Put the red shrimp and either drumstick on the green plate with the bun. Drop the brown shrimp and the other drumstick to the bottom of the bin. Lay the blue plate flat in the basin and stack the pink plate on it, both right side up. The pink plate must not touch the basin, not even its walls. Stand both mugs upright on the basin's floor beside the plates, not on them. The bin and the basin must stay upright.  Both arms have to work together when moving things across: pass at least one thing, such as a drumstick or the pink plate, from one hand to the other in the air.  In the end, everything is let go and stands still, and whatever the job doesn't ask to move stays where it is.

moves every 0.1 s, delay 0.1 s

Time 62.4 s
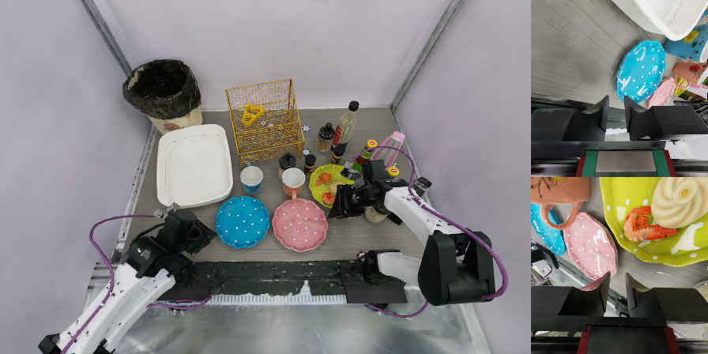C560 R557700331449583522586548516029 L453695311517582555569450553030

R497494503
R497494503
R498494503
R498494503
R498494503
R497494503
R497494503
R498494503
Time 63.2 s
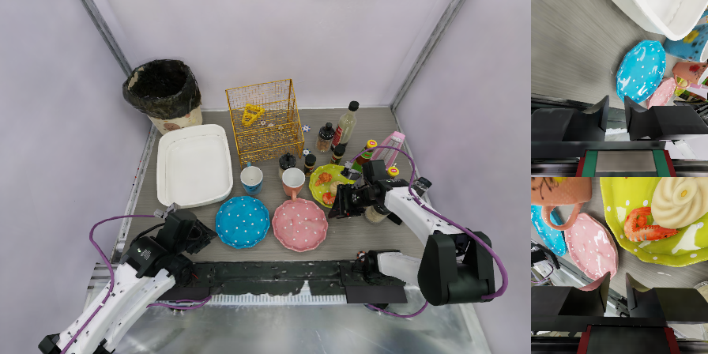C560 R557700331449583523586549516029 L453695311517582555569450552030

R498494503
R498494503
R498495503
R498495503
R498495503
R498495503
R498495503
R499495503
R499495503
R500496503
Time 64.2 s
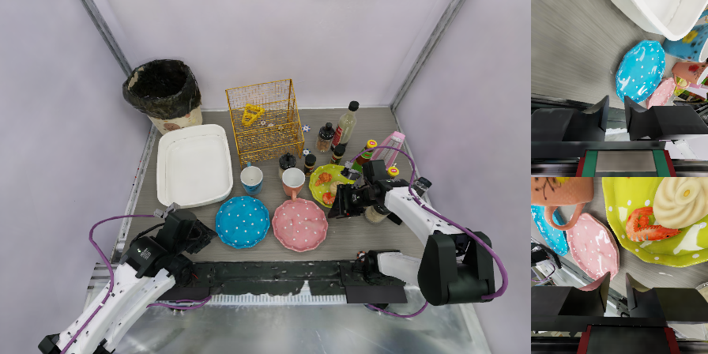C560 R557700331448582522585550515029 L453695311517582555569450552030

R500496503
R500496503
R500496503
R498500502502501500500 L503507502
R495504501502502500500 L507515503500499500500
R491512501 L510522506
R489520498 L511528509500497500500
